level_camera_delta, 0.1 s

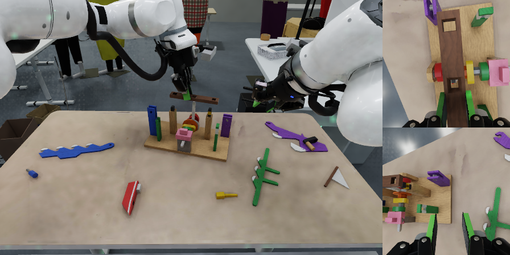R 212 313 522, -15 77 61, 93 32 -17, 36. L -5 361 665, 25 97 -7, -25 0 -97, 26. Camera 557, 1 61 80, 100 -2 0

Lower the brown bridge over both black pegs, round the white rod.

R500500500500500500501 L501505501500499499475
